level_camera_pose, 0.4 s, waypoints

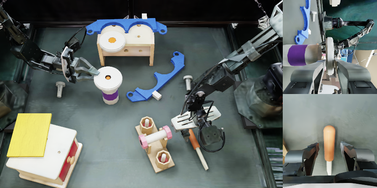R 187 838 383, 8 97 -23, 95 0 32, 41. L -136 733 557, 97 5 -25, 4 -100 -4, 16. Camera 857, 2 84 55, 100 -2 0
R547709346508597477595500532041 L466683389597505475504400496016

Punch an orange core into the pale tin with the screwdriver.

R547710346508597477595500532042 L466687389597501476501400499000
